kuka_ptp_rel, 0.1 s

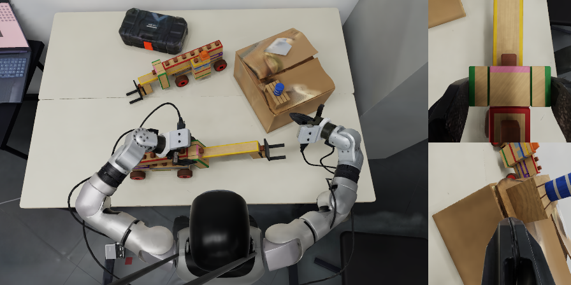R joints -53 -65 31 54 24 -53 58, 384 -237 176, 60 70 -40, 63 -10 77, 0. L joints -80 77 -55 -10 -59 32 -60, 275 68 187, 0 -76 -64, -100 -2 1, 63. Camera 14 3 1034, 32 0 -95, -2 -100 -1

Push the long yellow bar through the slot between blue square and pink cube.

L: PTP_REL {A1 0.07, A2 0.05, A3 0.02, A4 0.82, A5 -0.26, A6 0.48, A7 0.94}
L: GRIP(22.8)
